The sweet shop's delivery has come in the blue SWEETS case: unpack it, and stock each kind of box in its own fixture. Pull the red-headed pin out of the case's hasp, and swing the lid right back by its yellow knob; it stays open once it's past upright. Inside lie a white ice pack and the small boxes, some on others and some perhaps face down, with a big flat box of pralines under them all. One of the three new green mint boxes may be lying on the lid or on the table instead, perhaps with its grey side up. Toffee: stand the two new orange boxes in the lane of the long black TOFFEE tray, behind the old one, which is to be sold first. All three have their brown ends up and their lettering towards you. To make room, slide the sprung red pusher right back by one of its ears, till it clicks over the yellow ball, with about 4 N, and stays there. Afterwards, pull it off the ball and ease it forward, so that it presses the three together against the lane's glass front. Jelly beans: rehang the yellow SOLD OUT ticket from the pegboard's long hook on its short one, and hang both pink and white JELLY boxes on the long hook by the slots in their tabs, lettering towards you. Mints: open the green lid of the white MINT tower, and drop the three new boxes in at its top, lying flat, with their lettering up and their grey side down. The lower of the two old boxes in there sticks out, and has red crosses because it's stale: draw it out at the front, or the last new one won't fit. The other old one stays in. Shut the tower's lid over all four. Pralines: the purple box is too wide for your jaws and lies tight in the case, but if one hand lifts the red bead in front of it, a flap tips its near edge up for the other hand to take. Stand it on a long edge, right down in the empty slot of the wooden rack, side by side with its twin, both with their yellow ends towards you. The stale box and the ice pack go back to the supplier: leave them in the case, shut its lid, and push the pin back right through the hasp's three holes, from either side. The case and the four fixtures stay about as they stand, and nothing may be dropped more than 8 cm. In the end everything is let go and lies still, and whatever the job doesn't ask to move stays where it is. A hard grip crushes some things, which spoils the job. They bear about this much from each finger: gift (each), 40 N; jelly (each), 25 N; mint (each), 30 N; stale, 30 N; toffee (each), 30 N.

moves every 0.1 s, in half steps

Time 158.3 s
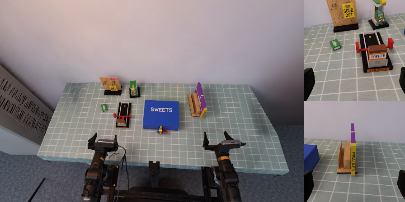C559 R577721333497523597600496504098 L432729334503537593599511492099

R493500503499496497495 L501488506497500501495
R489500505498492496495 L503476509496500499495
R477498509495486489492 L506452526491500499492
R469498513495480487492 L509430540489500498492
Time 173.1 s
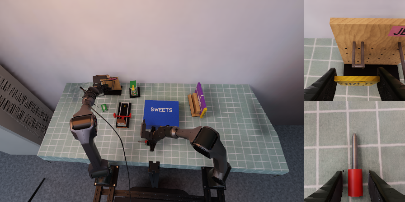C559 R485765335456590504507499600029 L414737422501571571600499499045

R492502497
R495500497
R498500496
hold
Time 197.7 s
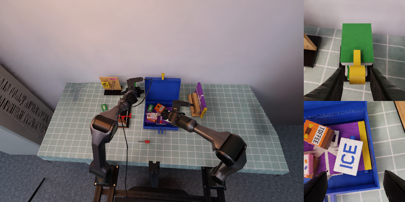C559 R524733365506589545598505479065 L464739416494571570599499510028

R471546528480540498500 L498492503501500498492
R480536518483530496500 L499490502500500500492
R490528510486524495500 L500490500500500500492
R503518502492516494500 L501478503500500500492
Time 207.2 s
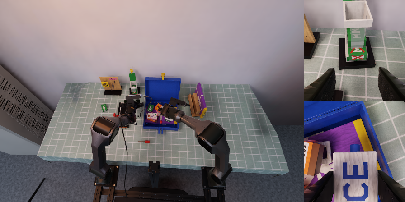C559 R524748373515592535592500460048 L463747404500549587600497501048

R495466504
R495472504
R496478502
R496480502
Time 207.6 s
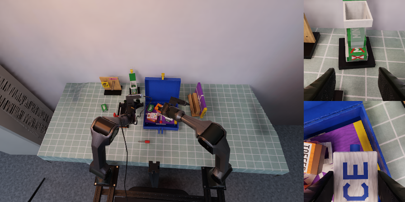C559 R524746374515592535592500460048 L463747404500549587600497501048

R496480502
R496482502
R495482504
R496486502
R497490501
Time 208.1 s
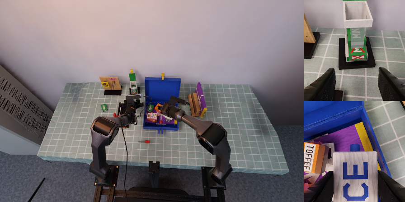C559 R524744374514592536592501460048 L463747404500549587600497501048

R500496500
hold
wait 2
R509504494 L497504508499498502500
R518506488 L494508515
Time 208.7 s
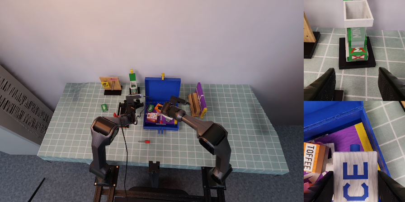C559 R524743373515592535592501460048 L463748404500550587600498502048

R540516474 L495518533
R558524462 L497526547
R546520471 L498520538
R549520471 L500520536
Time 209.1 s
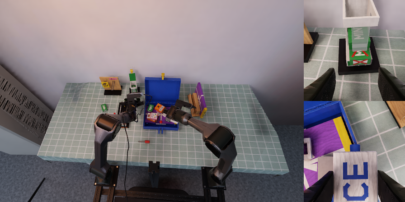C559 R532746368515593534592500460048 L463752410498550587600499502048

R554522467 L501520537
R562528460 L501522542
R564532456 L501520534
R563534454 L501518527
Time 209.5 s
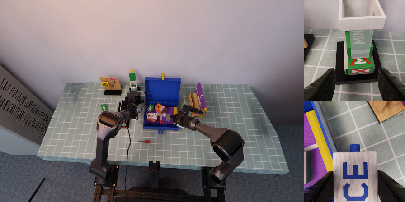C559 R541748362515593534592500460048 L463755415498549587600499503048

R561536454 L501514523
R555540455 L502510518
R547542460 L501506513
R538540466 L500504510
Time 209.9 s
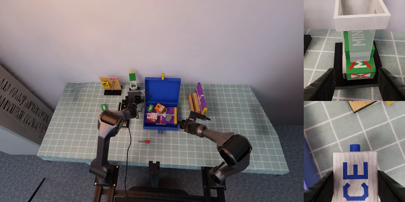C559 R552754354515592535592500460048 L463757417498549587600499502048

R525530478 L500502507
R516528484500500500500 L501502506
R512530486 L499502504
R513532485 L499500504
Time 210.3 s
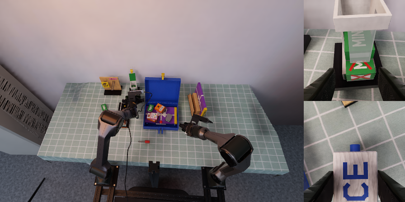C559 R554757352514592536592501460048 L463757418498550587600499502048

R513534485 L501500503
R509530487
R505528489
R504530491
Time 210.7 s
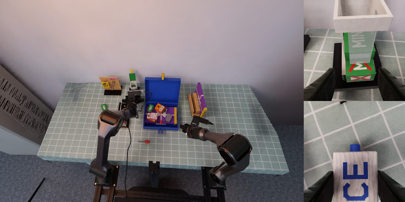C559 R555760351514592537592502460048 L463757418499550587600498502048

R504532491
R505528489
R505524489
R505522489
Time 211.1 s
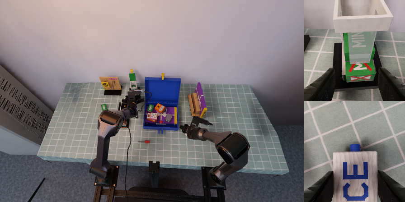C559 R555762351514592537592502460048 L463757418499550587600498502048

R505520489 L500500500500498500495
R505520489 L500500500500498500495
R505518489 L500500500500498500492
R503516488 L500500500499500502492
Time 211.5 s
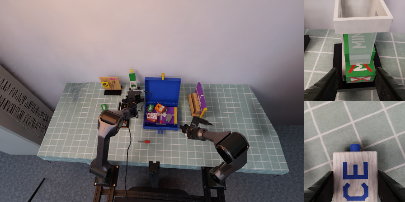C559 R555763352514592537592502460048 L463757418499550587600498502040

R503516488 L500500500499500502492
R503516488 L500502500499500502492
R504512491 L500500500500500500492
R502506494 L498500499500500500493
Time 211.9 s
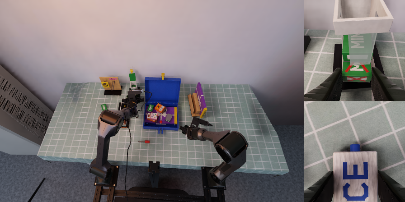C559 R556764350515592536592501460048 L463757418499550587600499502032

R499502497 L498502499500500500494
L501500498500500500495
L501500498500500500495
L500500500500500500506
L498500499
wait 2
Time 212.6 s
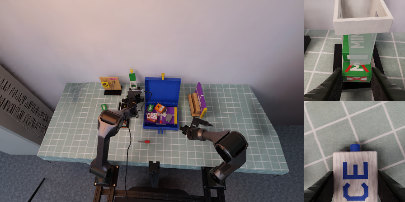C559 R556764350515592536592501460048 L463757418499550587600499502031

R500500500500500500515
R500500500500500500515
R500500500500500500509
hold
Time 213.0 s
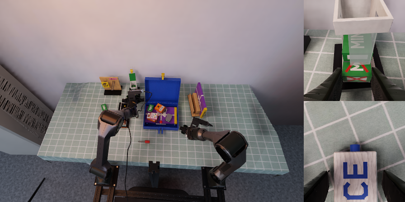C559 R556764350515592536592501460061 L463757418499550587600499502031

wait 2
L502500497
L503502495
R499494497 L502502489
R498486496 L502500482
R497460491 L504500476
R496436488 L504500473
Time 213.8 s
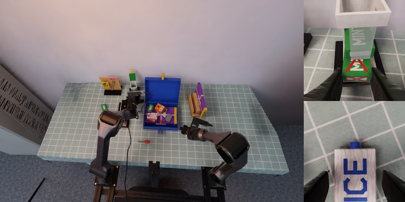C559 R555762349514593535592501460061 L463757416498550587600499503031

R495432489 L506500473
R494438491 L508500471
R495460497501494498495 L509500470
R494474501499490497495 L510500468
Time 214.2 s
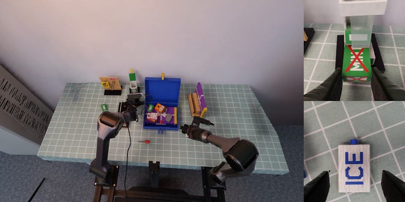C559 R555755347515593535592500461059 L463757412498550587600499503031

R490484508498480492492 L509500470
R485484511495472489492 L509500472
R482484512495464487495 L507500478
R482488512492458483500 L507500483
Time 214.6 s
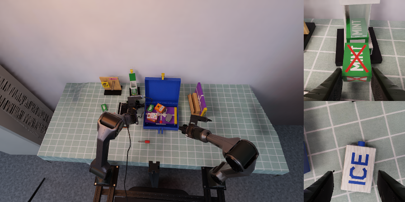C559 R553753348514592535597494476050 L463758407498551586600499503031

R482490512491454482500 L507498490
R479490512491454482500 L508490498
R479490512491454482500 L508486503
R479490512491454482500 L507486505
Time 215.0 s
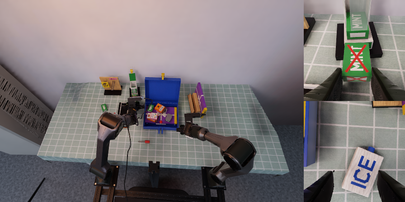C559 R550752350515593534599484502050 L463759406498552586600499503031

R479490512489454480500 L507486505
R479490512489454480500 L508486503
R479490512490454483500 L505488503
R480490511490454483500 L505490503
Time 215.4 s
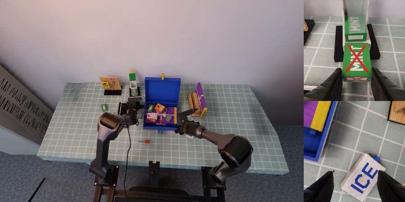C559 R547751352515593533592475529050 L464758406498551586600499502031

R480490511490454483500 L501494503
R479490512490452483500 L501496503
R478490511490452483500
R478490511490452483500
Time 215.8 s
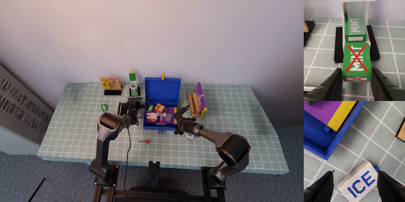C559 R544750353516594532579469553050 L464757406498550586600499502031

R478490511490454483500
R478490511491454484500
R478490511490454486500
R478490511490454486500
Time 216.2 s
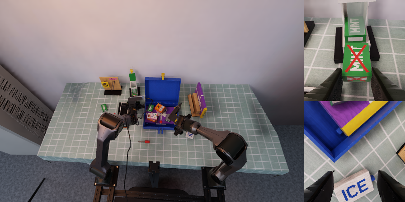C559 R540750355516594531559466573050 L464757407498550586600499502031

R478490511489452485500
R479488512490452486500
R478488511490452486500
R478488511490452486500
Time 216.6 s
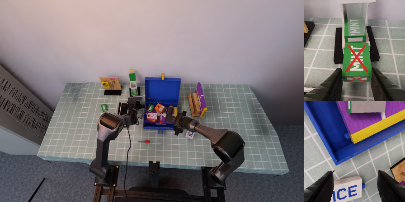C559 R538749357515594530538467586050 L464757407498550586600499502031

R478490511490452486500
R478490511490452486500
R478490511490454486500
R476490510490454486500
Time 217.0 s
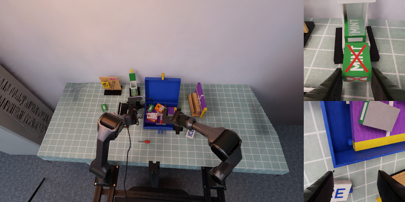C559 R534748359516595529508470595050 L464757407498550586600499502031

R476490510491452489500
R476488510491452489500
R476488510491452489500
R478488511491452489500
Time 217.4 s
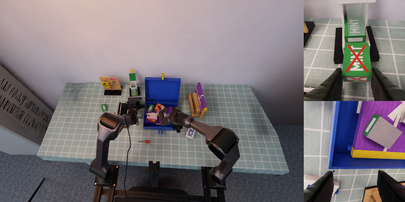C559 R531747360515595528480475595050 L464757407498550586600499502031

R479490510491452489500
R477490509491452489500
R476488510491452489500
R476488510491450489500
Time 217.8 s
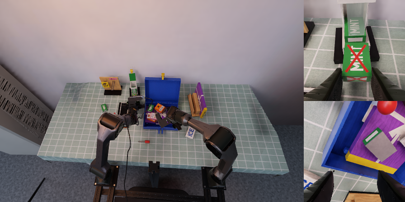C559 R528746362514595527454482587050 L464757407498550586600499502031

R476488510491450489500
R477490509491450489500
R477490509492452490500
R477490509491452492500
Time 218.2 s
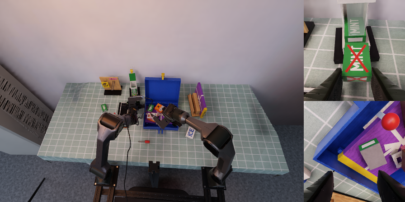C559 R525745364513596526434489574050 L464757407498550586600499502031

R477488509491454492500
R480488508493456493500
R484490506495466494500
R484490506495466494500
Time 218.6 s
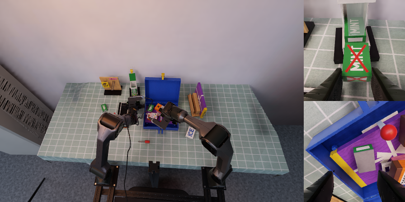C559 R522745365511596526417495556050 L464757407498550586600499502031

R482490505495466494500
R485490504493470495500
R488492504495476497500
R492494502497486498500
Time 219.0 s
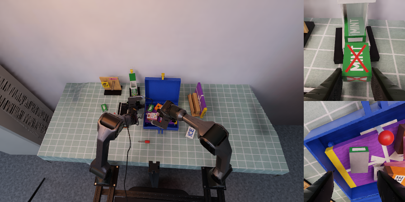C559 R520744366510596525409499541050 L464757407498550586600499502031

R493494500497494501500
R496494499
R496494499
R496494499
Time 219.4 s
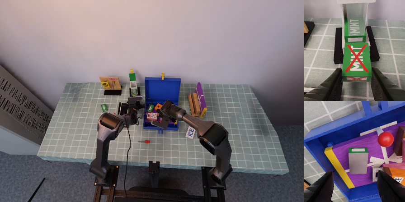C559 R520744366510597524408499539050 L464757407498550586600499502031

R496494499
R497494501
hold
hold
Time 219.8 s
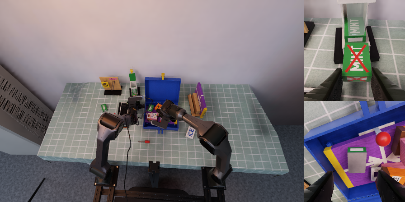C559 R519743366509597524408499539050 L464757407498550586600499502031

hold
hold
R502508504 L492494494500496500500
R504516508 L481486489500492500500
R506534516 L460472477500484500500
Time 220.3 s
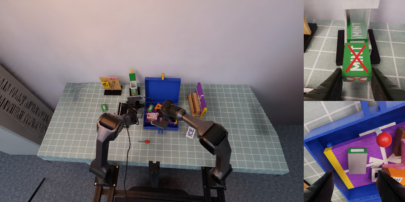C559 R520744366510597523408500539050 L464756407498550587600498504031

R507548522501500498500 L442466465497478501500
R505544521 L448474469497482501500
R508544517 L443476466496480502500
R508542517 L435478460496476502500
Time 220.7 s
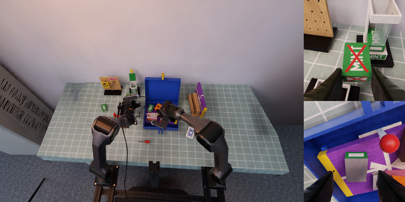C559 R520751369510597523408500539050 L455748402488549586599497515031

R508546517 L427474455496474502500
R509542516 L419478452496470502500
R509536511 L416480452496468502500
R509528508 L416484452496468502500
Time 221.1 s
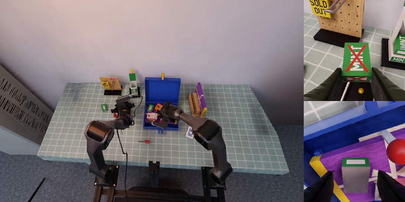C559 R520757370510597523408501539050 L444743395475550583595497531031

R505522506 L416492450496468502500
R505516506 L414500448496468502500
R507514505 L417504451499468502500
R507510505 L416512450499468502500
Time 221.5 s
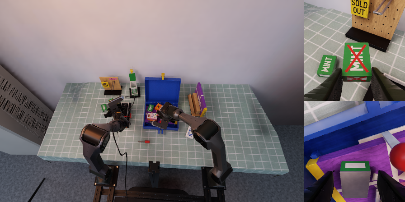C559 R520758371510597523408501538050 L431742388461550577588498547031

R508508503 L416518450499468502500
R506506502 L419522449497468501500
R506506502 L420530450498468499500
R506506502 L422538451500468500500
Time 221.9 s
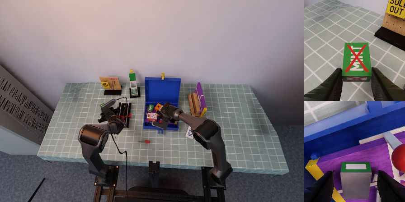C559 R521759371510597523408501539050 L419745381448550569579497561031

R505504503 L422542451500468500500
R503502502503502499495 L428552453497472501500
R502502501502502501495 L431558455496474502500
R500502500500500500492 L444554464496480502500
